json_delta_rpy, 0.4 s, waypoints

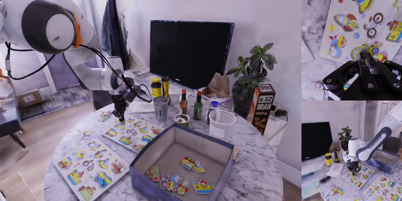R 626 228 66, -1 1 -100, -91 -41 1, 12. Camera 147 -421 599, 66 58 -48, 64 -77 -6

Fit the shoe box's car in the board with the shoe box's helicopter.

{"arm": {"position": {"x": 4.5, "y": 13.3, "z": -27.1}, "rotation": {"roll": -0.6, "pitch": -0.5, "yaw": 0.0}, "grip": 0.01}}
